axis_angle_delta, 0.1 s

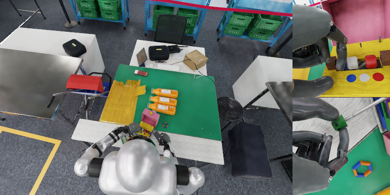R 332 -135 62, 34 57 -75, 93 -34 16, 14, tips 22 110 108, 9 126 137, -4 97 79, -24 102 82, -45 98 76. L 376 47 59, 17 -38 -91, -37 83 -41, 14, tips 6 -110 109, -3 -124 139, -11 -95 78, -31 -98 78, -52 -94 71. Camera -85 -23 1341, 54 2 -84, 8 -100 3

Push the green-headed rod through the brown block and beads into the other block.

right position: 0.2 0.6 0.1; rotation: 0.75 0.42 -0.51 0.2; gripper: 0.0; thumb: 0.0 0.0 0.0; ring: 0.0 0.0 0.0
left position: -0.2 0.0 -0.2; rotation: 0.67 0.74 -0.07 0.4; gripper: 1.3; thumb: 0.0 0.0 0.0
